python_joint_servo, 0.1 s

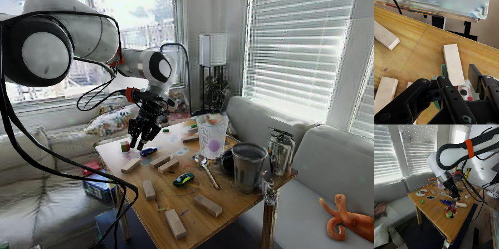R joints 5 18 14 -95 -1 74 7, 436 144 72, -62 -14 -77, -23 97 1, 33. Camera 127 -451 416, 63 67 -39, 72 -70 -4
arm.servo_j([0.083, 0.311, 0.245, -1.662, -0.019, 1.287, 0.122])
arm.gripper.move(0.033)

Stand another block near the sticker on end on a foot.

arm.servo_j([0.099, 0.399, 0.247, -1.589, -0.043, 1.227, 0.122])
